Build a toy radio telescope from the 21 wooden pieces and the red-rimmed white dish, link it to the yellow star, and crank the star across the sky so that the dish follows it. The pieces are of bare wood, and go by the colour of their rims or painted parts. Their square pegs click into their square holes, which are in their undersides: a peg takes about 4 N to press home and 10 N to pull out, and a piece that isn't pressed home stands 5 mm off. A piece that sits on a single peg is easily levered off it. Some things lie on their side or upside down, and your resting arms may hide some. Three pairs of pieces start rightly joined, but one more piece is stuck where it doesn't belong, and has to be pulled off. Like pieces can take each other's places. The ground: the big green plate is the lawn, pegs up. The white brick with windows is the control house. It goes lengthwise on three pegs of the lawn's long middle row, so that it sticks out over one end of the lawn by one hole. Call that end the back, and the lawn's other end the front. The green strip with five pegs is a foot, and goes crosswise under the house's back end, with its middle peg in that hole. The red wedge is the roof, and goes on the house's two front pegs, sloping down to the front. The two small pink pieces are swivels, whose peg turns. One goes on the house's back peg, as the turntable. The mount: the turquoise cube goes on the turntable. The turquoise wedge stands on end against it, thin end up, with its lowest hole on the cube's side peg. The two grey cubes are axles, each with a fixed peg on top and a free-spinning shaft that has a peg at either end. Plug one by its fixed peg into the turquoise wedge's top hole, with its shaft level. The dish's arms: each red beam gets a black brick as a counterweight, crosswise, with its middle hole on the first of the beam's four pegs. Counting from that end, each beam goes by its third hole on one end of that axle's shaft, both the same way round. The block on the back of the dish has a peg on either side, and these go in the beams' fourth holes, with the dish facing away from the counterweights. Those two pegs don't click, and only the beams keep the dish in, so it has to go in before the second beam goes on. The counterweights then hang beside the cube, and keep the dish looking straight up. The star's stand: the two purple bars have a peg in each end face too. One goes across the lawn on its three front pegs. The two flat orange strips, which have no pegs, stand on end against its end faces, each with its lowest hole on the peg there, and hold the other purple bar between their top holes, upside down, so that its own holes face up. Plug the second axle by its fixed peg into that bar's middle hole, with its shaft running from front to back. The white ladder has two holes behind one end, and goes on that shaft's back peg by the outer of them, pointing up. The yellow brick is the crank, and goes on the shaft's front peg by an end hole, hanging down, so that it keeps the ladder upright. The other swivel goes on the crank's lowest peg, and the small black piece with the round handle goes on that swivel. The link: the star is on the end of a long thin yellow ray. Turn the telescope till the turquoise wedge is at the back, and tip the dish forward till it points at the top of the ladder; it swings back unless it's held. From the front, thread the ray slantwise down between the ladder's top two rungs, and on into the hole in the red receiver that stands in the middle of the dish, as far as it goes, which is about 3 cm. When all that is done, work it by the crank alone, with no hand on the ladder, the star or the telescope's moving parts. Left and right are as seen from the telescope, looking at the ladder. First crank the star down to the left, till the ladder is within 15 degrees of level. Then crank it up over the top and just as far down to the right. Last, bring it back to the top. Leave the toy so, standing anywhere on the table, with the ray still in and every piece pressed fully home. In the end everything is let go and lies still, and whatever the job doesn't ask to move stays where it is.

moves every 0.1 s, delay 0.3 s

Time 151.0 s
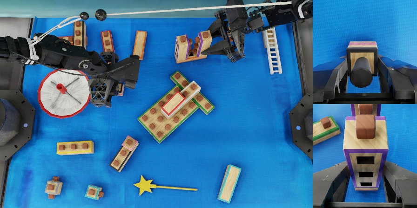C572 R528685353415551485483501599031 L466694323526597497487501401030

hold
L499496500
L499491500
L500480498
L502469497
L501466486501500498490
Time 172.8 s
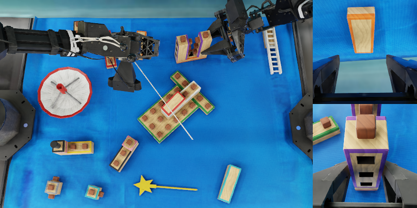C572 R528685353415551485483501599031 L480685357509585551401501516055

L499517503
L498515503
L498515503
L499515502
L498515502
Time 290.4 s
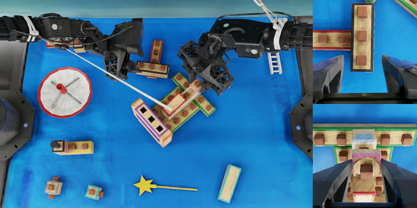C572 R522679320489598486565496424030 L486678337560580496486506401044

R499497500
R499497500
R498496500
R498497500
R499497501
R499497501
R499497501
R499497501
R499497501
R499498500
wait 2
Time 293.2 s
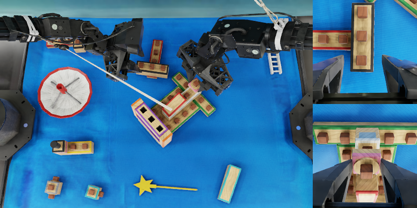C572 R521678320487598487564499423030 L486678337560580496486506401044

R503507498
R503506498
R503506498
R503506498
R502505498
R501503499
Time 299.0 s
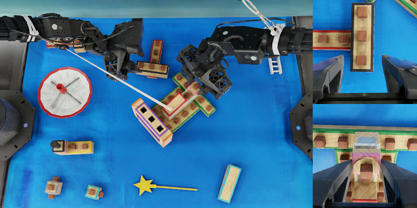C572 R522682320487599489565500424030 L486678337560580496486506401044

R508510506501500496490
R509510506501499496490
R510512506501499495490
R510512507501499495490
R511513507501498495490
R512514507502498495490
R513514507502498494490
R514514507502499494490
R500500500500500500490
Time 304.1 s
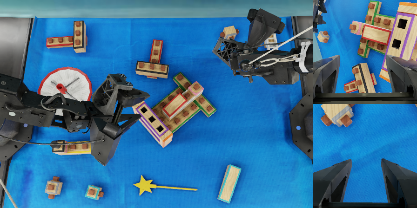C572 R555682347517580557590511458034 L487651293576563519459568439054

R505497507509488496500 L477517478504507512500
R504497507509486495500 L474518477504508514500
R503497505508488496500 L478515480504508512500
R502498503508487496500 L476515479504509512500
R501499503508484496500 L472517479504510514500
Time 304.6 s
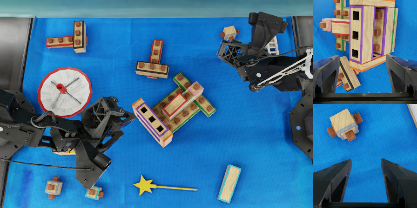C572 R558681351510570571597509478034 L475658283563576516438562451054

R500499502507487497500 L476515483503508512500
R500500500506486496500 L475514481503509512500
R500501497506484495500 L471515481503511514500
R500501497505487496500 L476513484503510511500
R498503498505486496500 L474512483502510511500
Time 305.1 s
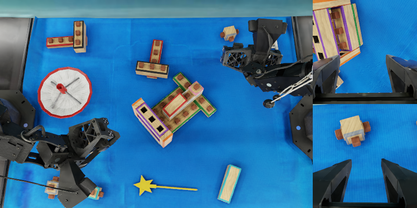C572 R558681352499563578600506496034 L465663276551585513424552462054

R497506498505484496500 L470513482502512513500
R499506498503487496500 L475511486502510511500
R499509505502492497500 L473510485502510511500
R499513513501497498500 L469510483502512513500
R502511513 L475510487502510511500
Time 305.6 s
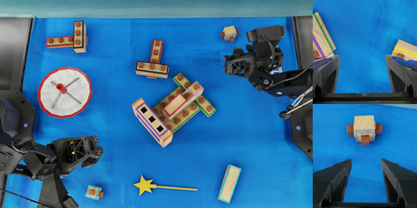C572 R556682351484558580598500519034 L453667268537592508410538477054

R502506508 L472510487501511511500
R500502504 L468510486501513513500
R500500503 L474508489501511510500
R500499503 L471508488501512511500
R500500502 L469507488501512512500
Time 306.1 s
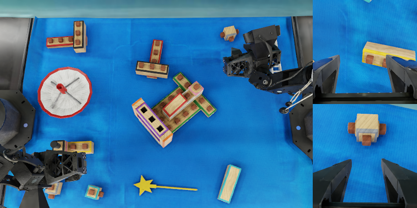C572 R556686353483558579597498522034 L441670263522597504403523493054

R501500502 L474507491501510510500
R500499502 L477508492501510509500
L480509494500509508500
L480509495501508507500
L483508495501507506500
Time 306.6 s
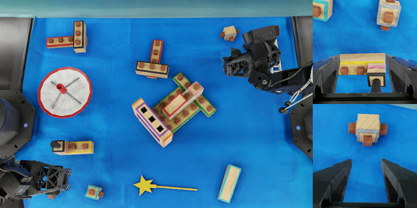C572 R556686354483558580598498522034 L429671258508600501401508510054

L488507497501505504500
L494509499501503503500
L497511501
L498513500
L498514501
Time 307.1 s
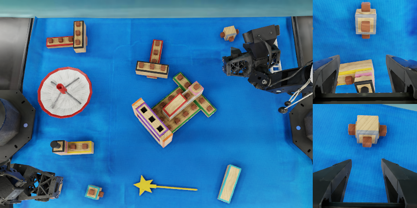C572 R556686354483558580598498522034 L424673256502600500401502517054

L498515501502501502500
L498514502502501502500
L498511501502501502500
L498509501502501502500
L498508501502501502500
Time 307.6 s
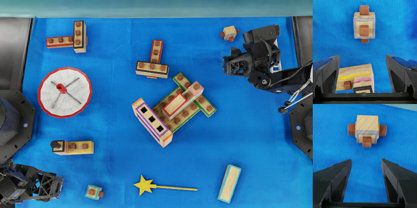C572 R556686354483558580598498522034 L424676256502600499401502517054

L498507502502501502500
L498506501502501502500
L498506502
L499505501
L499503501
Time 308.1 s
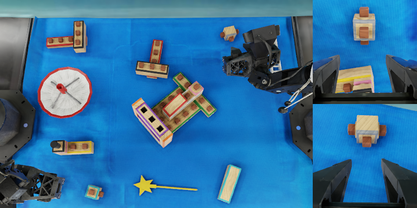C572 R556686354483558580598498522034 L424677255502600499401502517054

hold
hold
hold
hold
R500503504
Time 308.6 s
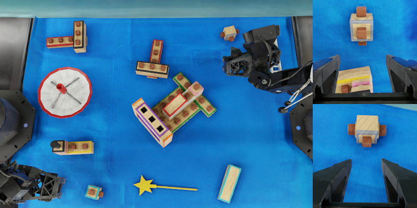C572 R556686354483558580598498522034 L423678256500600500402500517054

R500506508
R499509513
R498510514500501501500
R498510513
R498509512
R498505507
R498504507
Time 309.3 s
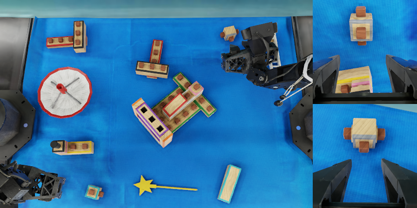C572 R556690359484558580598499521034 L423678256500600501402500517054

R497504506
R498504506
R498504506
R498504506
R498504506
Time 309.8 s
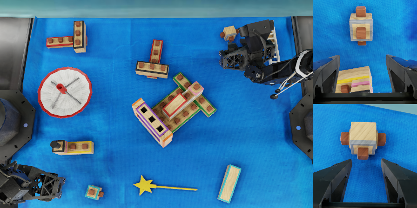C572 R556692362484558580598498521034 L423678256500600501402500517054

R498504506
R499502504
R499501502
hold
hold
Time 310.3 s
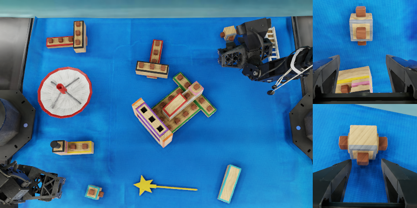C572 R555694364484558580598498521034 L423678256500600501402500517054

hold
hold
hold
R499499500500500500466
R499499500500500500466
R499499500500500500480
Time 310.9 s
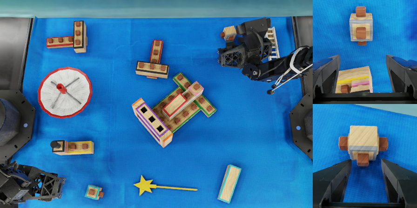C572 R555694364484558580598499521034 L423678256500600501402500517054

R499499500500500500488
R499499500500500500488
R499499500500500500488
L501504499
L500510499
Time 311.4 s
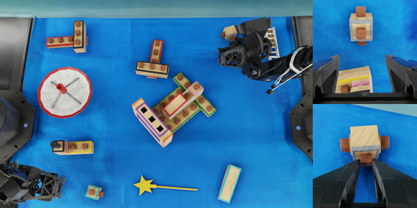C572 R555694364484558580598499520013 L423678256500600501402500517054

L500515498
L500517498500500499500
L499517498
L499516499
L499510499
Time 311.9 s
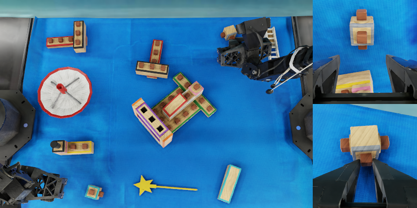C572 R555694364484558580598499520013 L424683255501600500402501518054

L500509499
L500508500
L499508500
L499507500
L499508500
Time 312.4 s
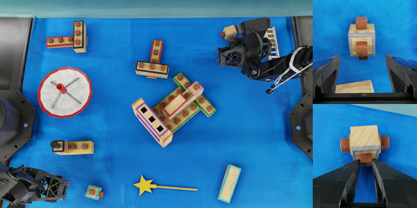C572 R555694364484558580598499520013 L424687255501600500402501519054

L500507500
L499506501
L500504500
L500504500
L500502500
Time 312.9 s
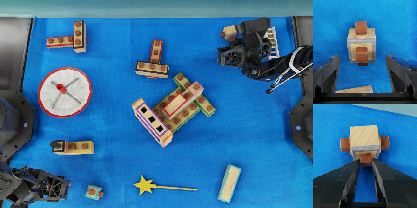C572 R555694364484558580598499520013 L424690255501600500402501519054

hold
L499501501500500500460
L499501501500500500460
L499501501500499500460
L500500500500499500470
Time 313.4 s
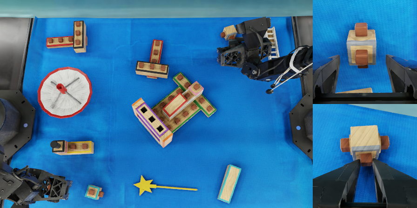C572 R555693364484558580598499520013 L424691255501600500402501519041

L500500500500500500470
L500500500500500500470
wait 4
R500496500 L500495500
R500492500 L499490500
R500487499 L502477501501500499490
R501483500 L506465500501499498490
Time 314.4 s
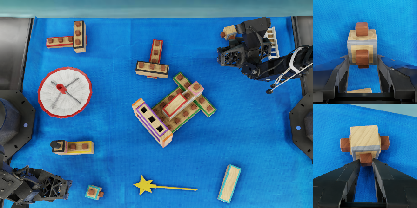C572 R555693365484558580598499520013 L423691255501600501402501518031

R500475503501501499490 L519465505505496495490
R499468506503502499490 L531470510508494491490
R498472506503502500490 L531478511508494491490
R498470510504503499490 L532480512508494491490
R499467513505504498490 L533481513508493490490
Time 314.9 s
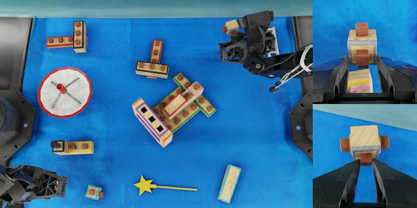C572 R555682366485556582598496520013 L427681259505599510401503514031

R499466514505504498490 L532484513508493491490
R500464514505505497490 L533482514508492490490
R502462513505505496490 L535480516509492489490
R501470510503504498490 L530483513507493490490
R502471509502505498490 L530481514508493490490
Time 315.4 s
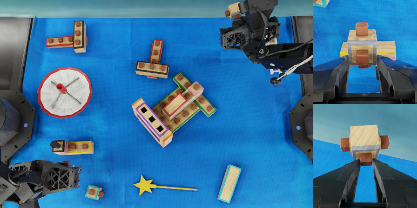C572 R554669370491551586598490516013 L438676265514596523401513506031

R503469508501505497490 L533478516509492488490
R502473507501504498490 L529480514507493489490
R503471506500504497490 L532477516508492488490
R506467505498505494490 L536474518509490485490
R508464504496506491490 L539468521510489483490
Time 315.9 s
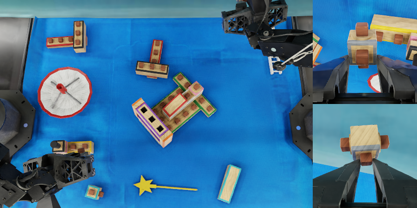C572 R556656373499548588598484510013 L449670272524590537404527498031

R509465503493507490490 L539466523511489482490
R509474502491508489490 L537465522510490482490
R508482501489508489490 L535464521510490482490
R504490501492505492490 L526472515507493486490
R502496500491504491490 L525471514506493486490
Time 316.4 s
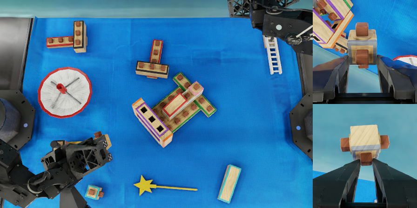C572 R560642374515553583595468504013 L463660281535576554413548490031

R502499499489504489490 L527467516507492484490
R501500500491504492490 L522471514505493487490
R500502499490504492490 L522470515506493486490
R500503497487504490490 L524464516507492482490
R500502498491503492490 L520470513505493486490
